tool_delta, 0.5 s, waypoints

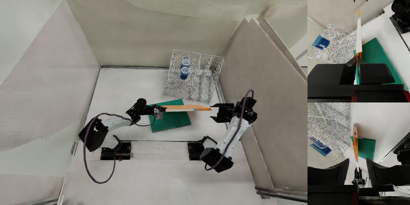R 381 732 344, -9 85 53, 1 53 -85, 59. L 86 781 388, 98 14 12, 2 56 -83, 2. Camera 966, 1 87 49, 100 -1 0

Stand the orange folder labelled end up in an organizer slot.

R494501506501494502501 L500499501499502497498
